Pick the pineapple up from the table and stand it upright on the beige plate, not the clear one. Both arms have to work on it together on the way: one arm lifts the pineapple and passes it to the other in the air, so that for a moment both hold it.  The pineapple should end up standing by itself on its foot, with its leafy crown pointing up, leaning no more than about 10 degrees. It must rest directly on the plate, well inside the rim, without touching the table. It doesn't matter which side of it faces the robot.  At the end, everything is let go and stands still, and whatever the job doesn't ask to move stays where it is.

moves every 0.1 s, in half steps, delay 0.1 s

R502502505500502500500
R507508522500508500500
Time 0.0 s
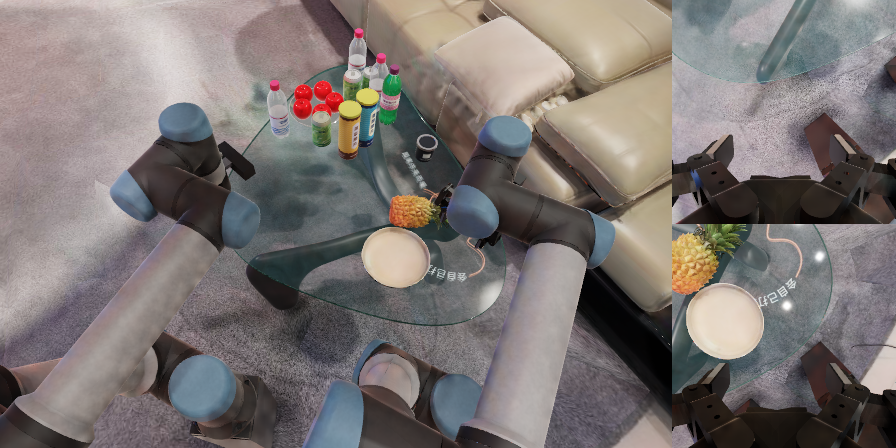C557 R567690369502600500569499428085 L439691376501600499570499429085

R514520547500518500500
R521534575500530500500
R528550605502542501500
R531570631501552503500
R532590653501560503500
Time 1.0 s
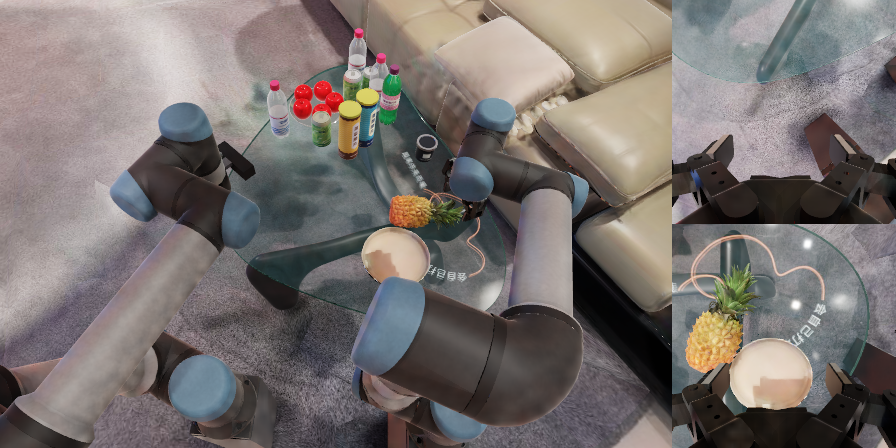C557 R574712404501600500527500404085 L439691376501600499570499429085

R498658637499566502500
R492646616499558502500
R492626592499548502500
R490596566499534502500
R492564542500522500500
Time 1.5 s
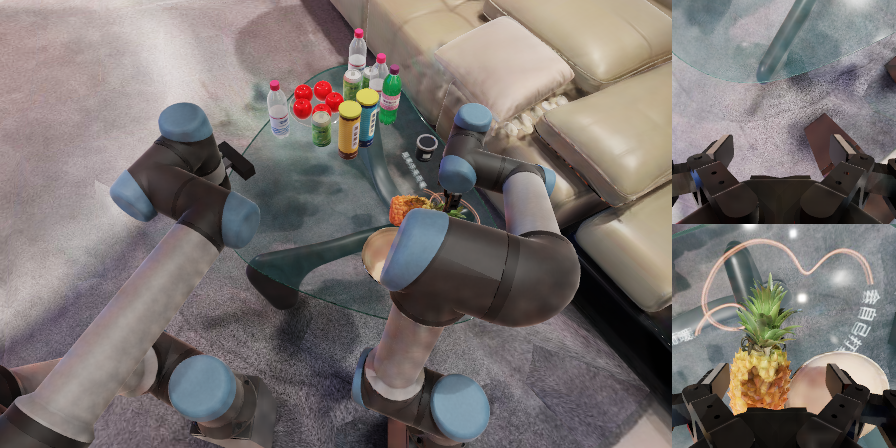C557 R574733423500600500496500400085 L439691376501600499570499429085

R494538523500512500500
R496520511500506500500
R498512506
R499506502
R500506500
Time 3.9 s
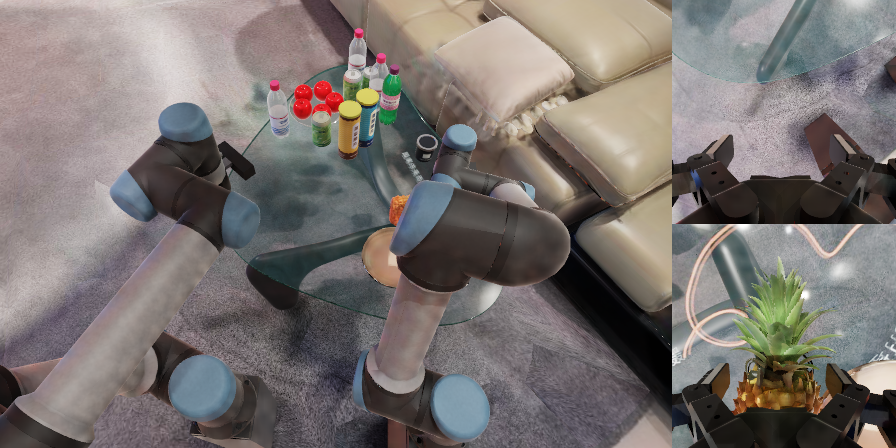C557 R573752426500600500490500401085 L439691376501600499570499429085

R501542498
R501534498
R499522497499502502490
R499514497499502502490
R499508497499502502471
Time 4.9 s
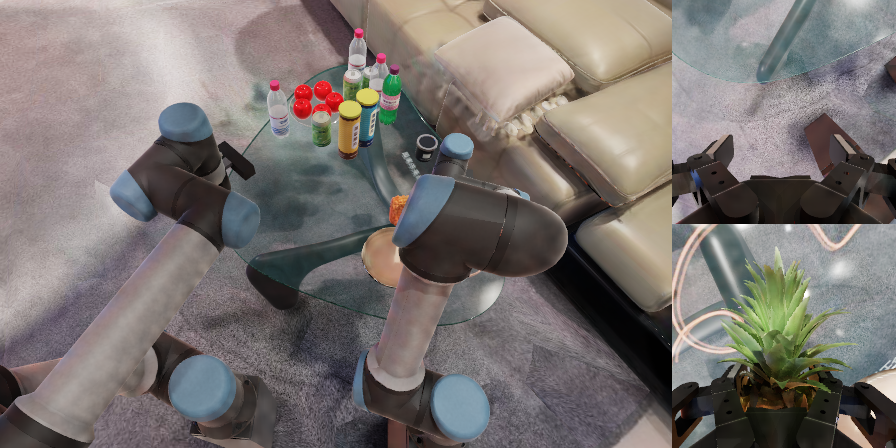C557 R573758426500600500489500401044 L439691376501600499570499429085

R501500498500500500460
R501500498500500500460
R500500500500500500460
hold
R500486500
R500474500
R500464500
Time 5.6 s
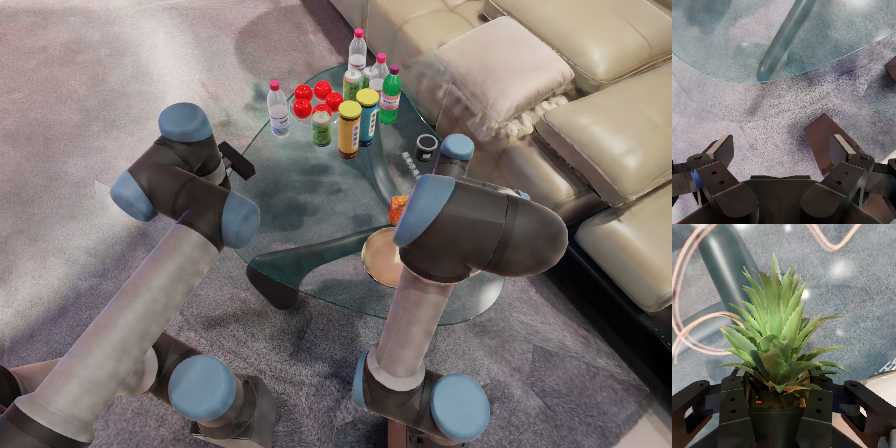C557 R573758426500600500489500401043 L439691376501600499570499429085

R499452502
R501446504
R501444504
R501442504
R501442504
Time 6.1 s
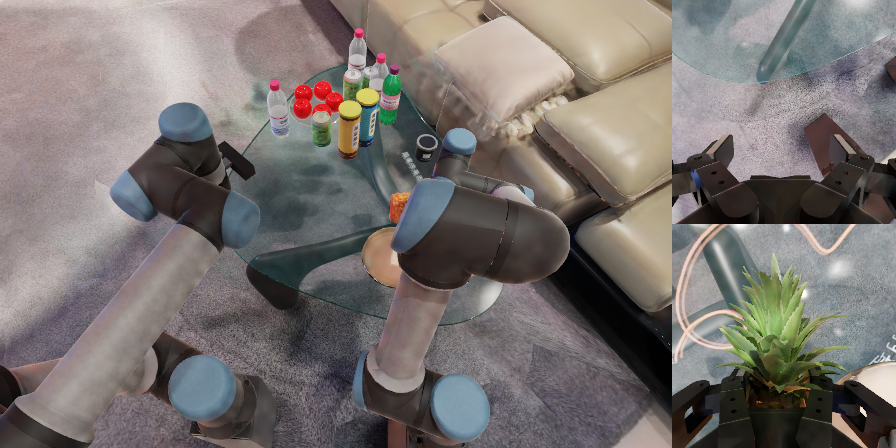C557 R573752425499600499489499401043 L439691376501600499570499429085

R501440504
R501440504
R501440504
R501440504
R501452504
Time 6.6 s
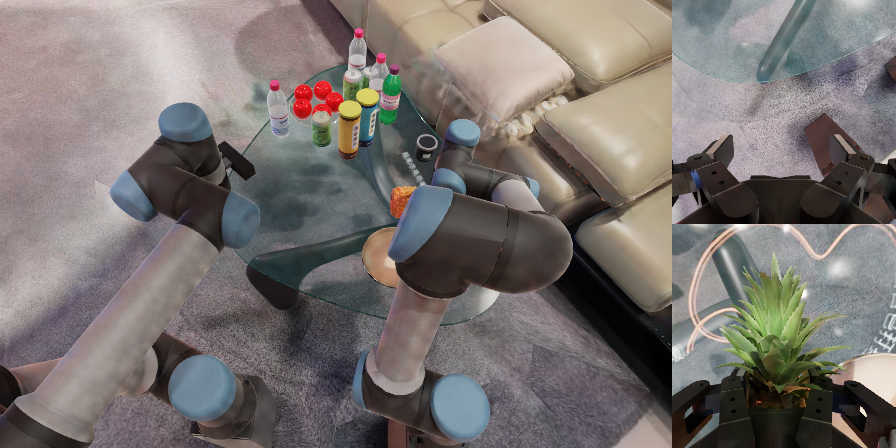C557 R573745425499600499489499401043 L439691376501600499570499429085

R501464504
R502476505
R502482505
R501488504
R501492504
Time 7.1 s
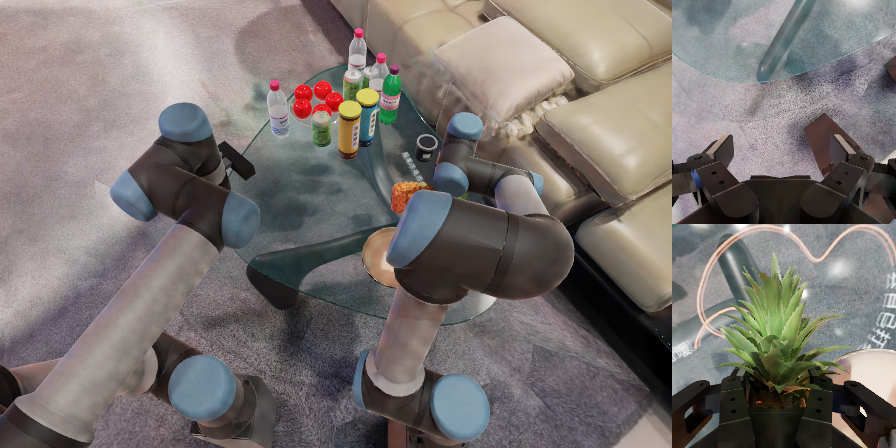C557 R573741426500600500489500401043 L439691376501600499570499429085

R501498503
R499500502
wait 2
R500504500
R500504500
hold
R498504499
R498504499
R499504497
R499504497
R498504493497506503490
R496506488496514505490
R494508481493522508490
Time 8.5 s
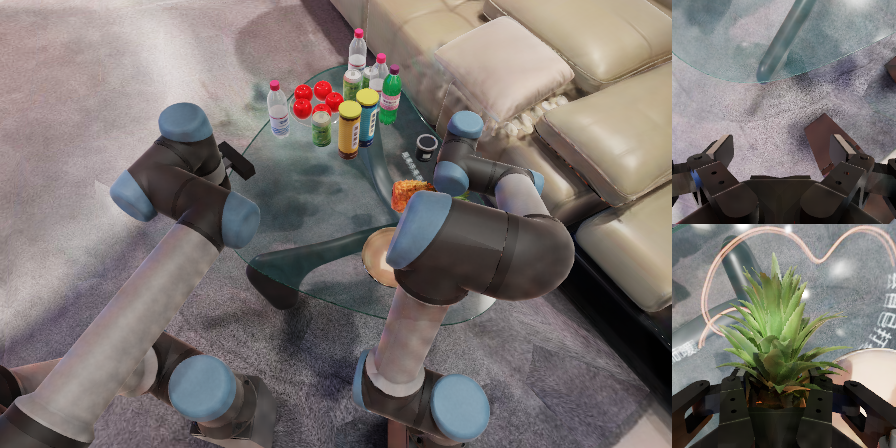C557 R573740426499600500488500401043 L439691376501600499570499429085

R492510474491534514490
R490510467488544517490
R488510462485554520490
R483508456481564523490
R481506451477572524490
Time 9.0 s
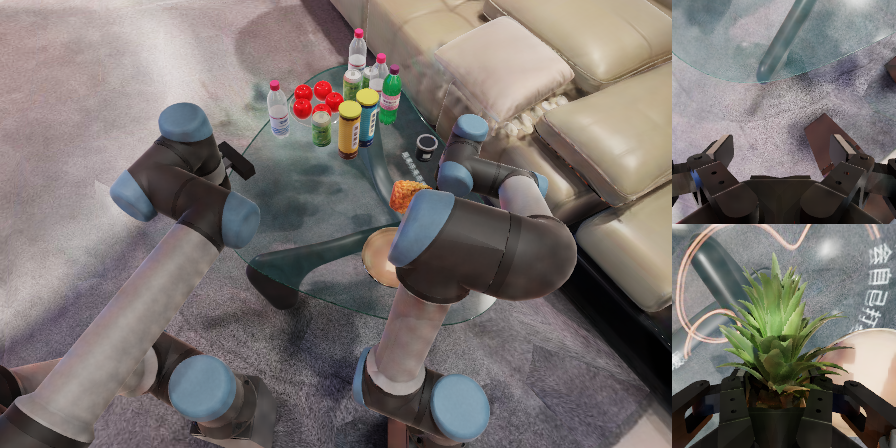C557 R571743422491599495468492406043 L439691376501600499570499429085

R476502445474580527490
R475500443469588528490
R471496442465594528490
R468492440459600528490
R465488442454604531490
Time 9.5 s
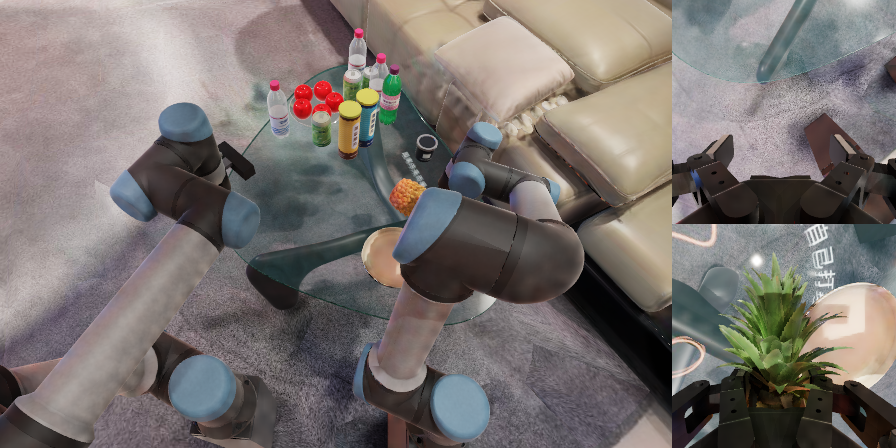C557 R568744414473596488433472431043 L439691376501600499570499429085

R463482441449606531490
R462476445444610529490
R463470447439610530490
R462466451435610531490
R462460455430610531490
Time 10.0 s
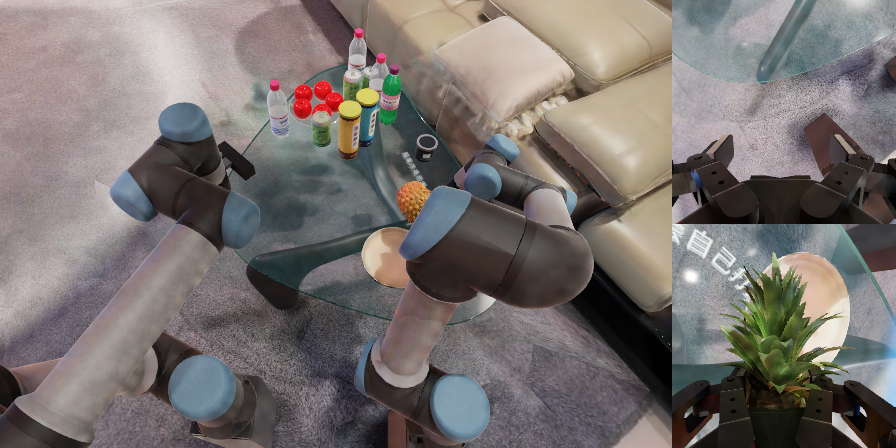C557 R562741405450585484416448487043 L439691376501600499570499429085

R465456461426608530490
R467452466422606530490
R469450473420602530490
R472448478420598530490
R474448483420592530490
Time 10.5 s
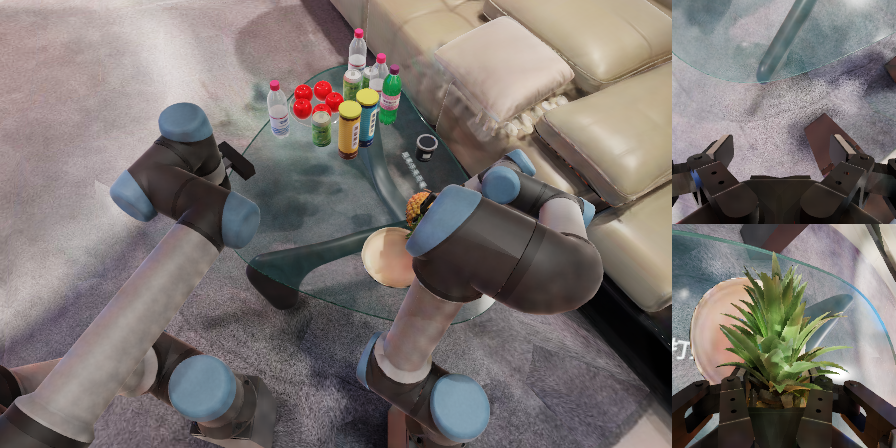C557 R556735400429569487436444552043 L439691376501600499570499429085

R479448487422588530490
R482448490422582530490
R487448494426574530490
R491450497429568529490
R494454500434560526490
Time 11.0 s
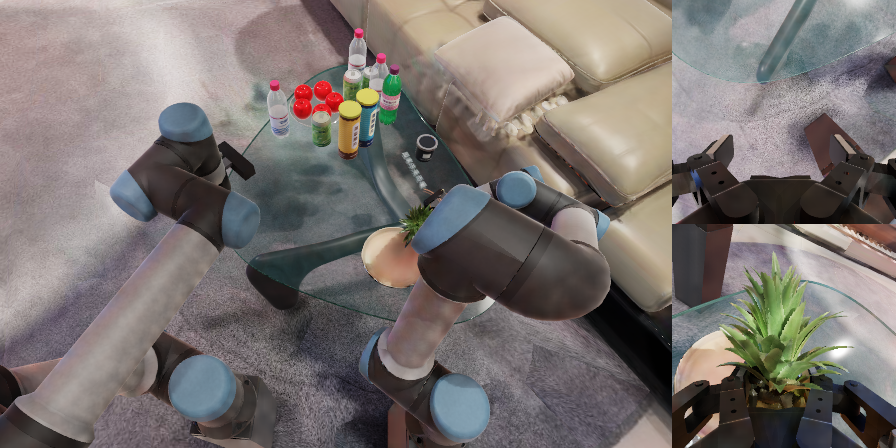C557 R553728398416553496475467591043 L439691376501600499570499429085

R496458501441554524490
R497464503448546522490
R499468502457538519490
R499474502465530516490
R499480502475522511490
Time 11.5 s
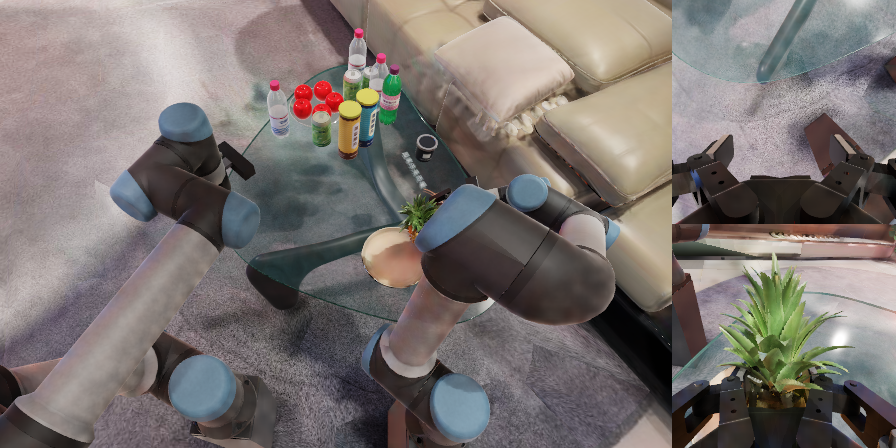C557 R553723399410543504501493600043 L439691376501600499570499429085

R500486500485514507490
R500490500492508504490
R500492500495504502490
R500494500
R501494498
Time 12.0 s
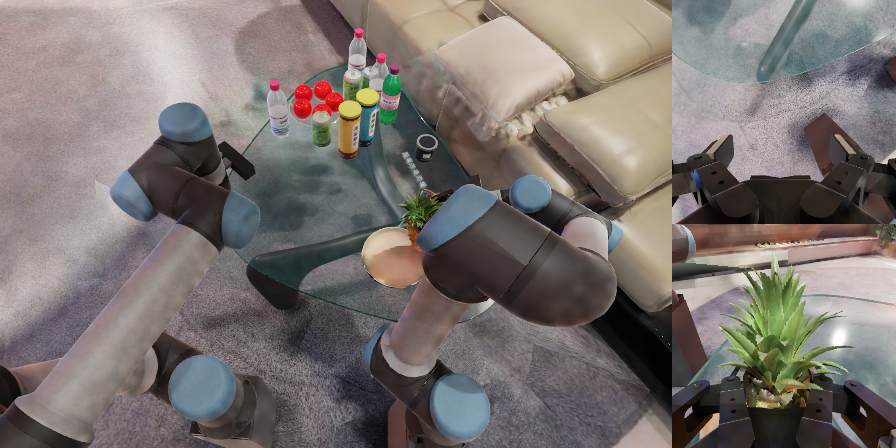C557 R553722399409541506507500600043 L439691376501600499570499429085

R502496501
R502496501
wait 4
L521498513501506498500
L575496547503520491500
L661492591508540482500
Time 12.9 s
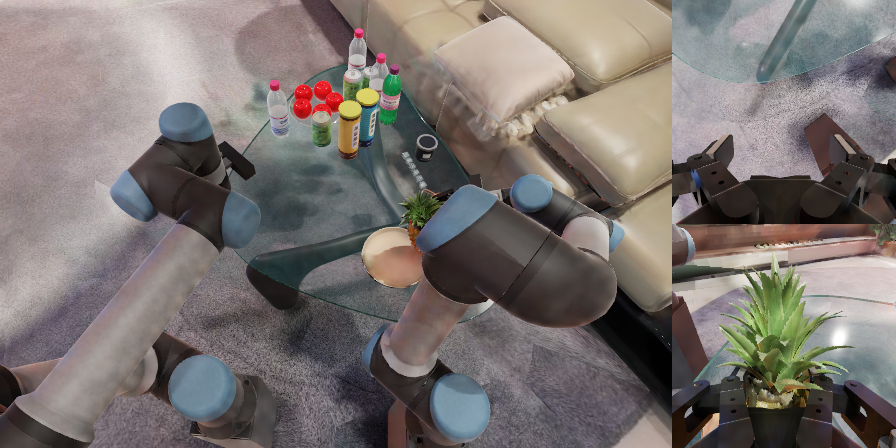C557 R553721399409540507507501600043 L440691377501600499570499428085

L764492630513564468500
L736492614512556472500
L810500619514572465500
L740502584509554473500
L809512578512570466500
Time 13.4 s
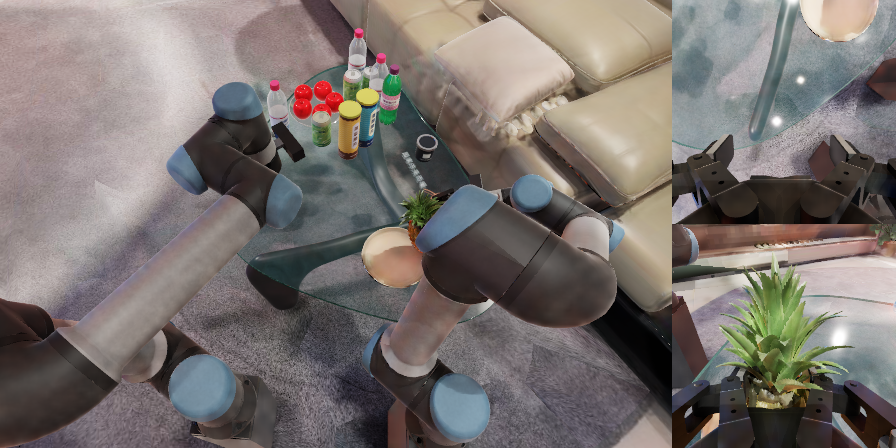C557 R553721399409541507507501600043 L475691394515599503545495411085

L740510552508554475500
L803520542511566468500
L733518524510550476500
L776528509510560470500
L709522501508544477500
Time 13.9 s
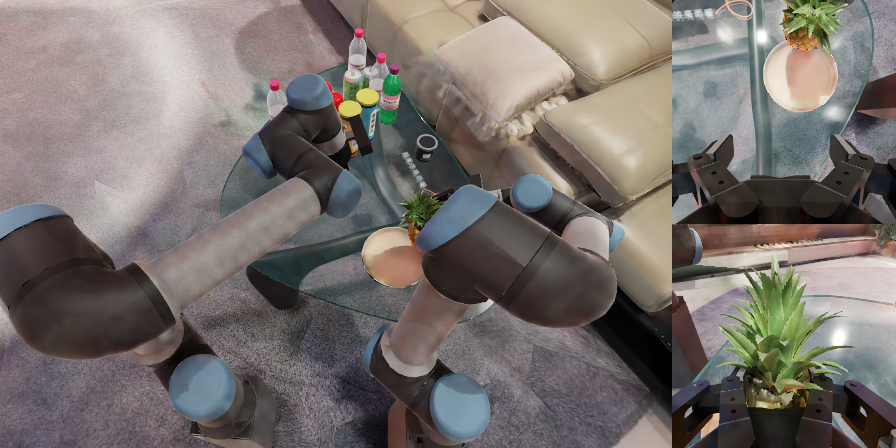C557 R553721399409541507507500600043 L514694401530595500516496401085

L719526490508548477500
L685524485506540481500
L638518486505530485500
L591510489503520491500
L553504495502510494500
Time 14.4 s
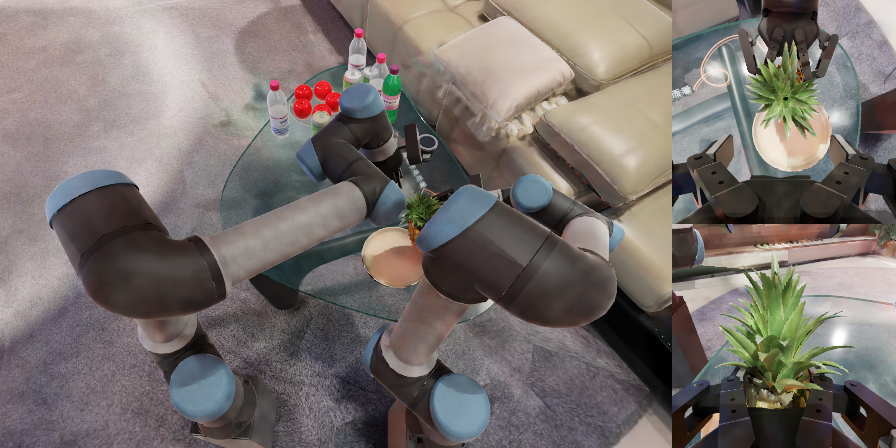C557 R553721399409541507507500600043 L542698400539592496495498400085

L528500497501506496500
L515498499
L511498499
L506498500
L504498501
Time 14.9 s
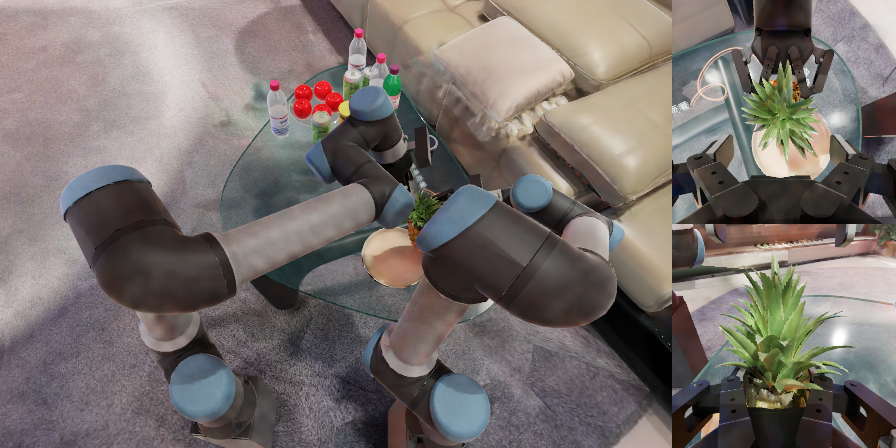C557 R553721399409541507507501600043 L545698400540592496492499400085

hold
hold
hold
hold
L501512496502498501473
L506522496502498501473
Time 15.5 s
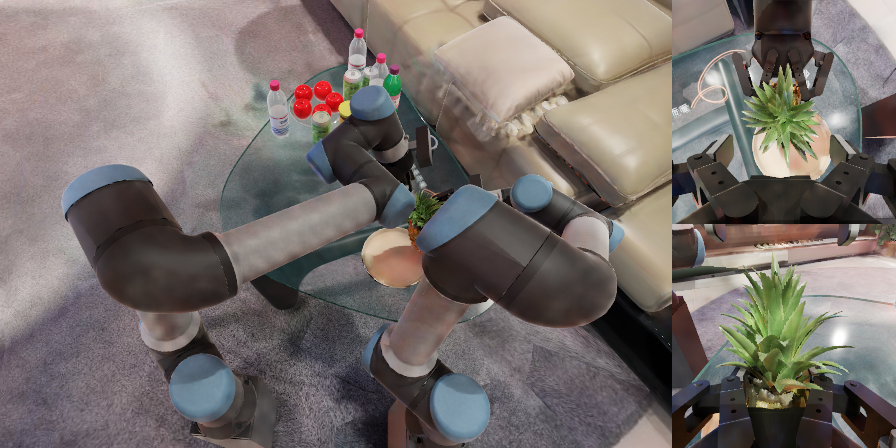C557 R553721399409541507507501600043 L545698400540591496492499400085

L511532493502498501473
L511538493
L513542494502498501487
L515546494
L512538496
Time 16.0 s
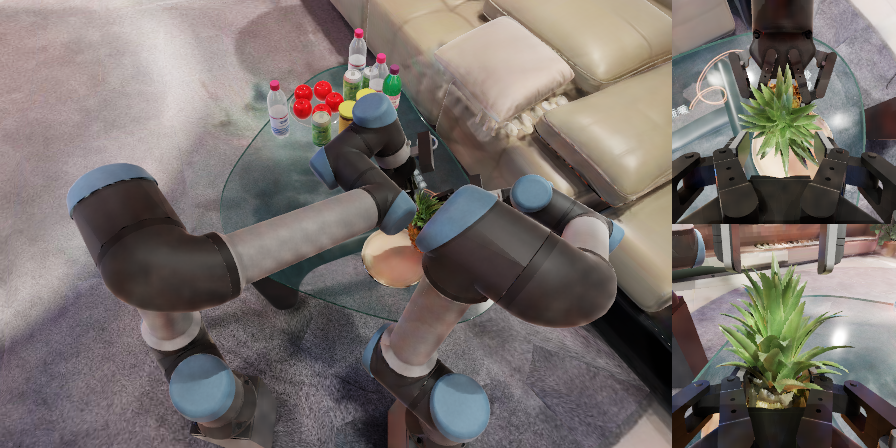C557 R553721399409541507507501600043 L547702399541591497493500400058

L510536497
L510534497
L507530498499500502495
L505526498499500502495
L503520499499500502490
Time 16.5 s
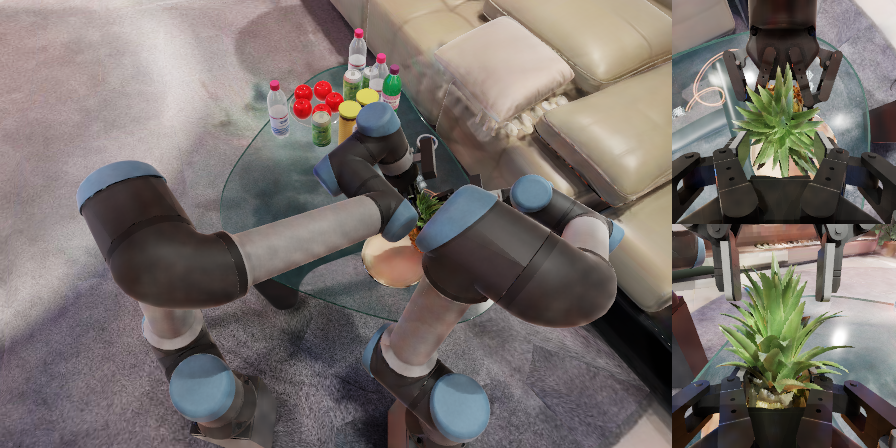C557 R553721399409540507507501600043 L549706399541591498493501400058

L501516498499500502490
L499512497499500502491
L499508497499500502491
L497508497500500500492
L496506499500500500493
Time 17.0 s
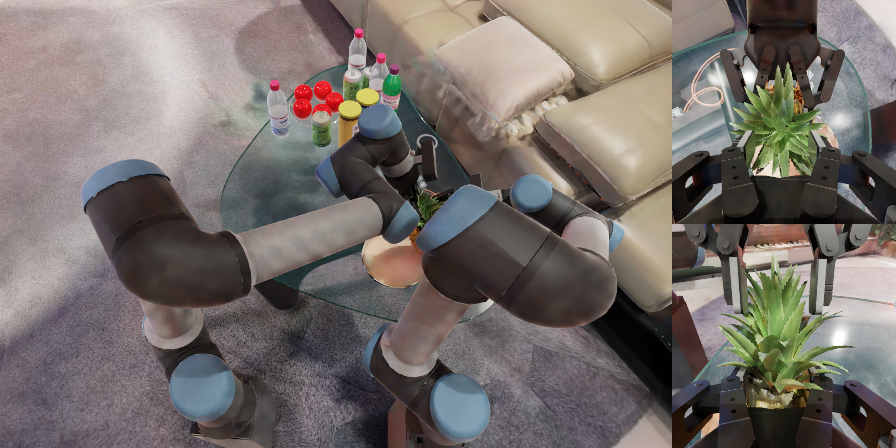C557 R553721399409540507507501600043 L550707399541591497493500400045

L496504499500500500492
L498502499500500500493
L498500499500500500460
L498500499499500502460
L498500499499500502461
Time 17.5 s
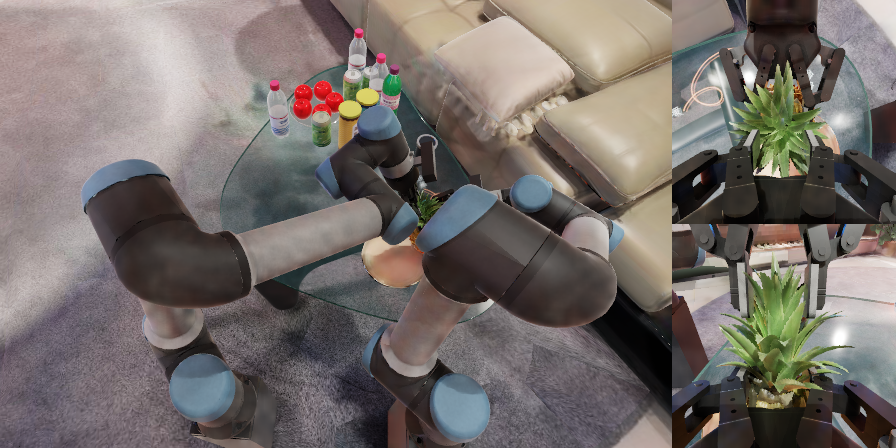C557 R553722399409541506507501600043 L550708399541591498493501400039

L498500499499500502461
L498500499500500500461
hold
hold
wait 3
R502498501502500501540
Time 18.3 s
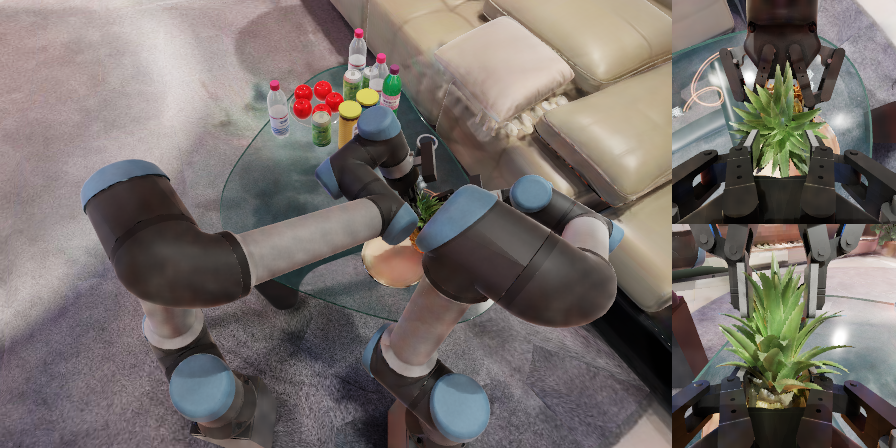C557 R553722399409540506507501600043 L550708399541591498493501400039

R502498501502500501540
R502498501500500500540
R502498501500500500540
R506498500500500500534
R511496499501500498520
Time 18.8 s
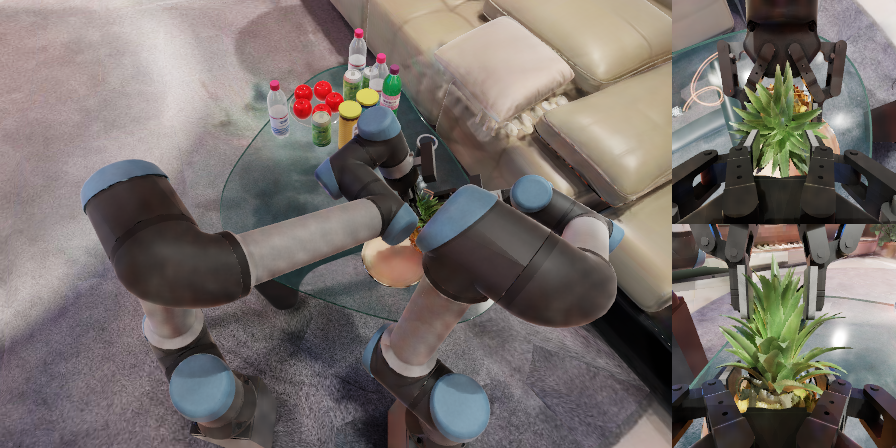C557 R553721399409540506507501600079 L549708399541591498493501400039

R520492498501500498506
R528488497
R537484498
R541482497
R546482497
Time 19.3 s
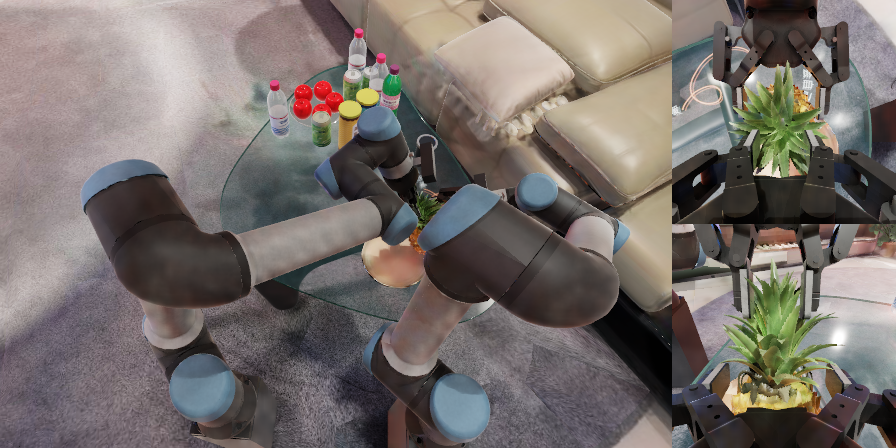C557 R556719399409540507508500600085 L549708398540591497493500400039

R546482497
R546484495 L491496495501500511490
R546484495 L483496488502500520490
R546484495 L475500481504500531490
R546484497 L472500478505500535490
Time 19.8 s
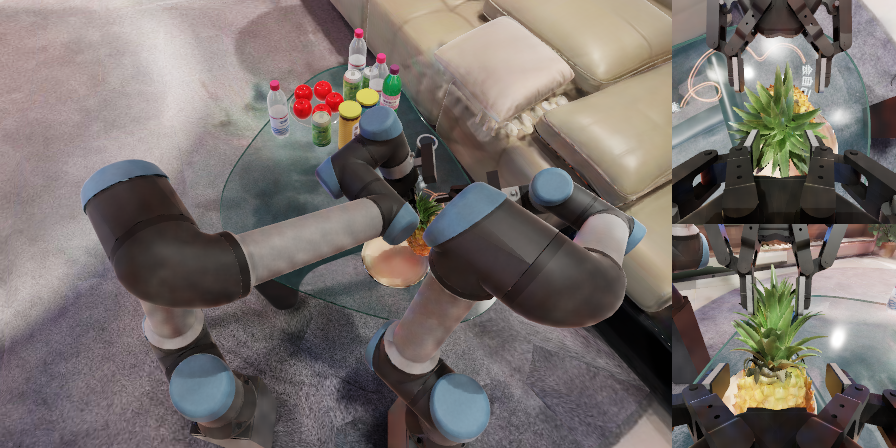C557 R563716398409541507508500600085 L548708398536593497493500400039

R537488498 L477500481505500529490
R535488497 L478504484505500529490
R533490496 L480506485506500527490
R529490495 L482508485504500527490
R529490495 L485510489504500525490
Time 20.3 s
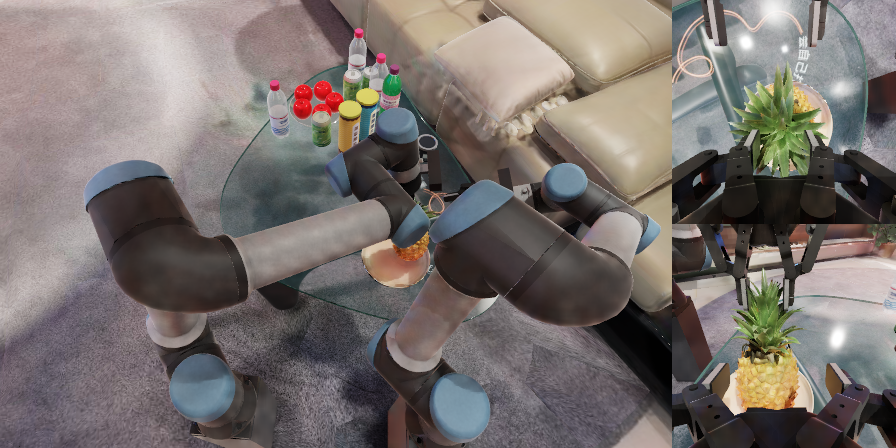C557 R568714398409541507508500600085 L544710395520598499493501400039

R528492497 L489512490505500523490
R527492496 L490514492503500522490
R524494498 L492516493504500520490
R522494497 L495516496501500515490
R522494499 L497516497501500509490
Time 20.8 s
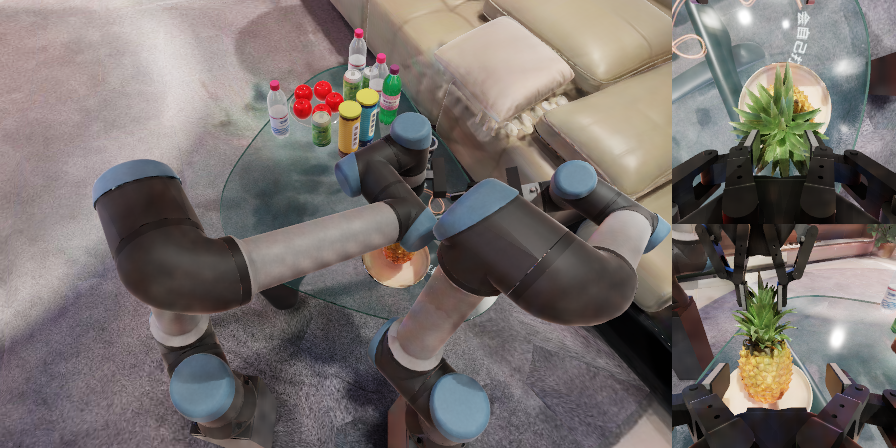C557 R572712397409541507508500600085 L542712393509600501493501400039

R520496498 L499516497
R518496498 L501516498
R518498498 L499516497
R516498497 L499516497
R513498498 L499516497
